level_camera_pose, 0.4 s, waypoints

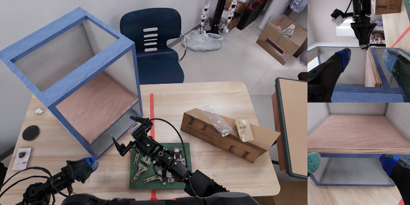R -129 711 327, -75 9 65, 65 0 76, 93. L -214 708 189, 86 1 51, -1 100 1, 52. Camera 925, -1 85 52, 100 1 0
R468678332425509565565500576093 L446677297586501551499600501052

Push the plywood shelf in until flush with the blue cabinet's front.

done
